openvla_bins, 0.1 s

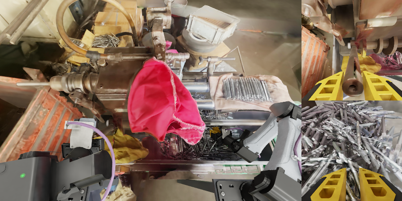R 370 177 827, -46 -38 80, 85 -44 27, 17. L -185 127 452, -2 -23 97, 100 6 3, 26. Camera 539, -1 -48 -88

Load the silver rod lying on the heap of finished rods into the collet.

128 128 128 128 128 128 43 128 128 128 128 128 128 0
